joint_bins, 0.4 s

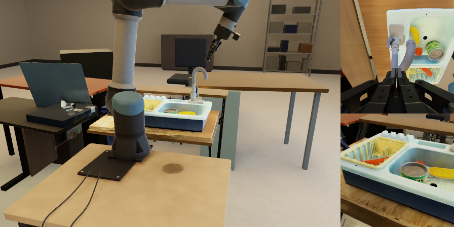R joints -233 -82 83 -69 -74 34, 433 -241 288, 1 45 -89, -100 1 0, 1. Camera -908 -399 456, 92 24 -32, 25 -97 0

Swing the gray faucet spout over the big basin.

127 131 134 119 128 127 0
